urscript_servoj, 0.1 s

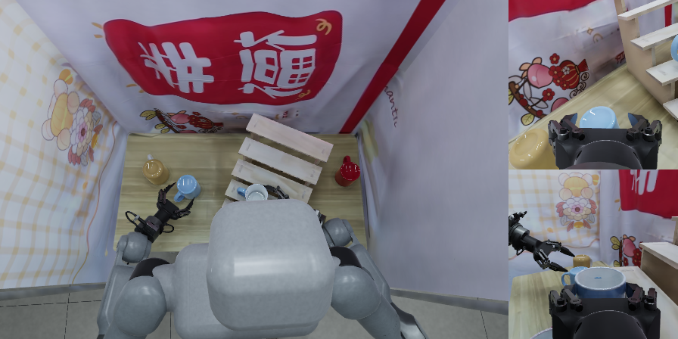R joints 73 -56 -149 123 17 6 -39, 279 -40 185, 49 84 -21, 86 -50 0, 79. L joints -69 58 134 -124 -1 5 26, 325 223 133, 75 -46 -47, -62 -74 -27, 88. Camera 23 -17 1331, 29 -2 -96, -6 -100 0
servoj([1.2774, -0.9745, -2.6076, 2.1534, 0.2898, 0.1050, -0.6724]) # right
rq_move(31) # right
servoj([-1.2070, 1.0206, 2.3441, -2.1723, -0.0233, 0.0865, 0.4571]) # left
rq_move(3) # left

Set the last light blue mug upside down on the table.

servoj([1.2683, -0.9913, -2.5902, 2.1773, 0.2839, 0.0843, -0.6901]) # right
rq_move(73) # right
servoj([-1.0925, 0.9843, 2.3162, -2.1880, 0.1891, -0.2074, 0.3764]) # left
rq_move(0) # left
